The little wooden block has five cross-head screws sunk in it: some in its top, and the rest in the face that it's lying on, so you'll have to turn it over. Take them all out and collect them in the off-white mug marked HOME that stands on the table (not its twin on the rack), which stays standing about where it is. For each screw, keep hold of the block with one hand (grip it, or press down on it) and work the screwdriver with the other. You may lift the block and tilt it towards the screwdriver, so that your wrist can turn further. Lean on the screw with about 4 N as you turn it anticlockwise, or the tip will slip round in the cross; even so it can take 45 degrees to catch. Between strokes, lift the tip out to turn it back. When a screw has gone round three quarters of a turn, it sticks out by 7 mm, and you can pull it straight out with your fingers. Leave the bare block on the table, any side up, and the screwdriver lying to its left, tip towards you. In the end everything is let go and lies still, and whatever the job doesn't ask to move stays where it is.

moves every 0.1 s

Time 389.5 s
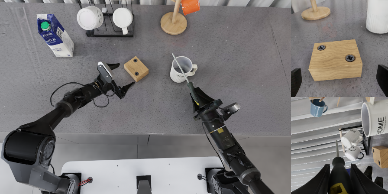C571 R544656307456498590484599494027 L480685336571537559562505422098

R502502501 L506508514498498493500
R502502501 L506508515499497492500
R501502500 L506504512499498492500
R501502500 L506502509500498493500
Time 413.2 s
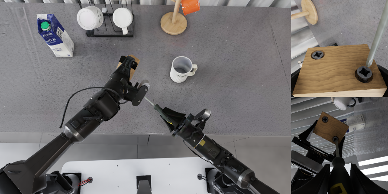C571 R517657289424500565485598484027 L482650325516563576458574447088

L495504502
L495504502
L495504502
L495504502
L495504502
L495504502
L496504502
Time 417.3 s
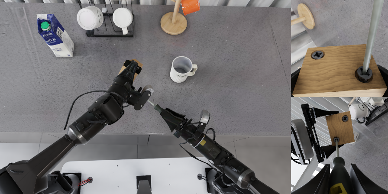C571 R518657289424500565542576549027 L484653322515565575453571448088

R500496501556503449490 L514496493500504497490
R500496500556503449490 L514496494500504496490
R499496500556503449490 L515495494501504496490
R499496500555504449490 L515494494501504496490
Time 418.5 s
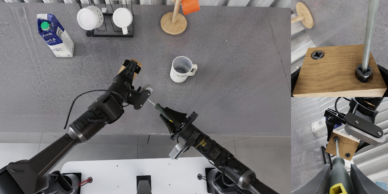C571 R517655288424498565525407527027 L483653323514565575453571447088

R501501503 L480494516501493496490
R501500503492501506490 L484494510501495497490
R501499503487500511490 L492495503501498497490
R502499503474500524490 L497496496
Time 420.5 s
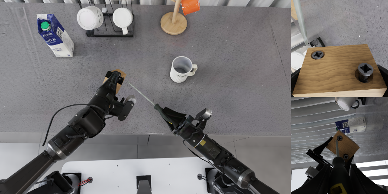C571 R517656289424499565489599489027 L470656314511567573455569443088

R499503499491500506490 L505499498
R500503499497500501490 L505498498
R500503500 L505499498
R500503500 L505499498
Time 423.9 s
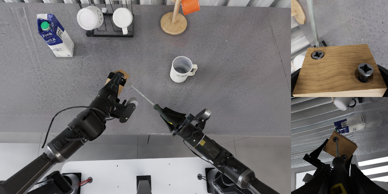C571 R517657289424500565486598484027 L473654312514566574454571446088

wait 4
L501501500
L500502500
L500503500
L500504501499500501490
L499504501
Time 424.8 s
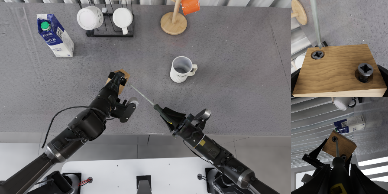C571 R517657289424500565486598484027 L473653312515565574455571447088

L499504500
L499504500
L498504501
L498504501
L498504501
L498504501
L498504501
L498504501
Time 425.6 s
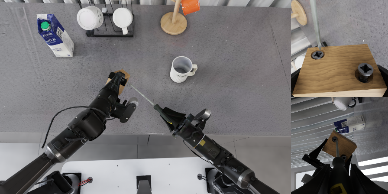C571 R517657289424500565486598484027 L473654312516566574454571447088

L499503500
L499503500
L499503500
L499502500
L499503500
L499503500
L499503500
L499502500
L499502500
L499502500
L499502500
L498503500
L498503501
L498503500
L498504500
L498504500
L498503500
L499502500
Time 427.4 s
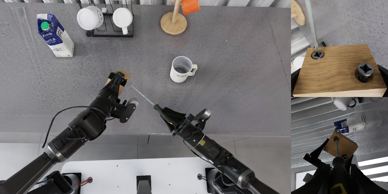C571 R517657289424500565486598484027 L473655312515566573454570446088

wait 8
L502500499
L505500497500501500490
L506500496500502500490
L507500496
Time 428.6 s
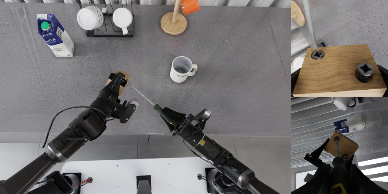C571 R517657289424500565486598484027 L473655312515566573453570446088

L515500490500505500490
L521500486500507500490
L517500488500506500490
L513500492500504500490
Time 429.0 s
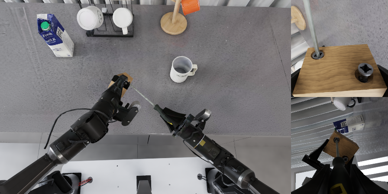C571 R517657289424500565486598484027 L475655311517567573452570447088

R500499500509500492490 L513499492500504500490
R500498501518501484490 L513499493500504499490
R501498501534502470490 L513499493500504499490
R501497502545502460490 L513498494500504499490
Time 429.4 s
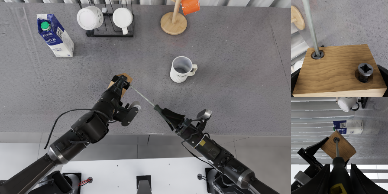C571 R518657289424500565507600507027 L475656310516567573451569447088

R501496502552503454490 L514498494500504499490
R501496502554503452490 L514498494500505499490
R501495501555503451490 L514497494501505498490
R500495501555503451490 L514496494501505498490
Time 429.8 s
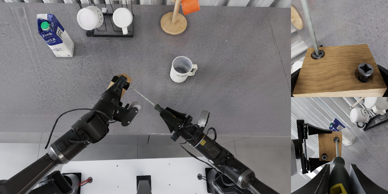C571 R518657290425501566552562559027 L475656310515568572451568446088

R500495500555503451490 L515496494501505498490
R500495500555503451490 L515494495501505498490
R500495500554503451490 L515494495501505497490
R499496500554503451490 L515494495501505497490
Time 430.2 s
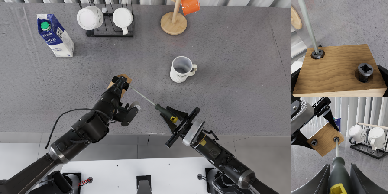C571 R518656289425500566565483574027 L475657310514568572451568446088

R498496500553503451490 L515494495502505497490
R498497500553503451490 L515494495502505497490
R498498500553503451490 L516494495502505497490
R499499501553504451490 L516494495502505497490
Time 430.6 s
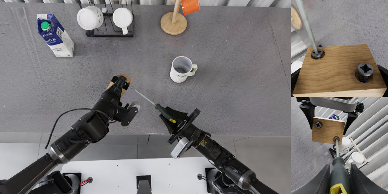C571 R517655288424499565536415540027 L474657310514568572451568445088

R499500501544504459490 L516494495502505497490
R500500502535503467490 L516494495501505498490
R501500503519503482490 L507494500501503498490
R501500504508502492490 L499494506502500498490
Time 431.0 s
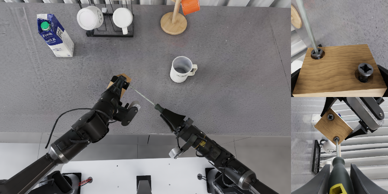C571 R517655288424498565503400501027 L474657310514568572452568445088

R501500504 L491494511502497498490
R501500504 L483494515502494498490
R501500503493501506490 L486495511501495499490
R501499503487501511490 L493496506501497499490
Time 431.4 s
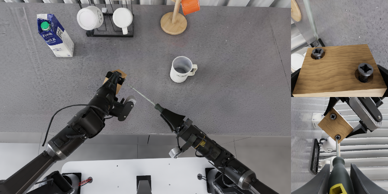C571 R517655288424499565503400501027 L470656314512567573455569444088

R502499504474500523490 L499496502
R503499505462499533490 L502496500
R502497504453499543490 L502496500
R502498504448498548490 L503496499
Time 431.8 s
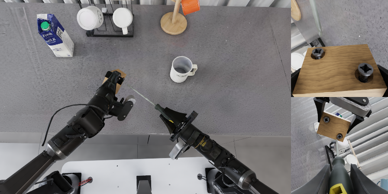C571 R517656288424500565533414539027 L470656314512567573455569444088

R502498505446499550490 L503496499
R503498505444499552490 L504496499500501499490
R502499504444498552490 L503496499
R502500504443498552490 L503496499
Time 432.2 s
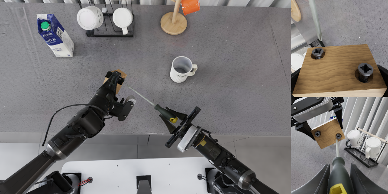C571 R517656289424501565563476574027 L470656314512567573455569444088

R502501504444498551490 L503495499
R501501503444498551490 L504495500
R501501502445498551490 L504495499
R500501502445498550490 L504496499
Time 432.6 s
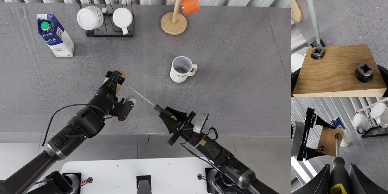C571 R518656289424500565555555563027 L471656314512567573455570444088

R500502501445498550490 L503497499
R500502501445498550490 L503497499
R500502500447498547490 L503497499
R499502500450498545490 L503497499
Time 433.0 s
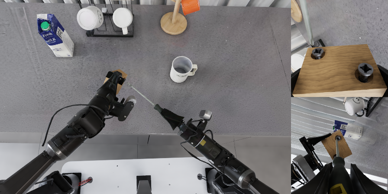C571 R518656289424500565513598516027 L471656314513567573455570444088

R499502500461498534490 L503497499
R499501500472499525490 L503497499
R500501500484499514490 L502498499
R500501500492500507490 L501498500
